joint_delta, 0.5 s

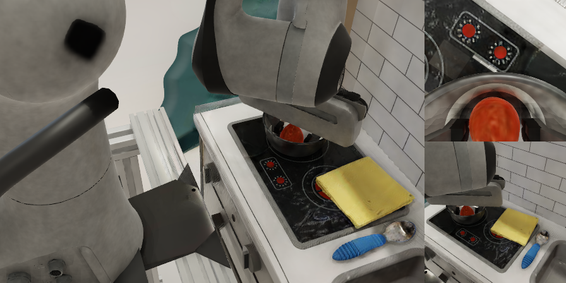R joints 21 34 -10 -151 -41 191 -117, 355 122 27, 5 4 -100, -57 82 0, 46. Camera 49 -328 521, 24 68 -70, 94 -33 0

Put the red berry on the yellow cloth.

R501505498506493500506486
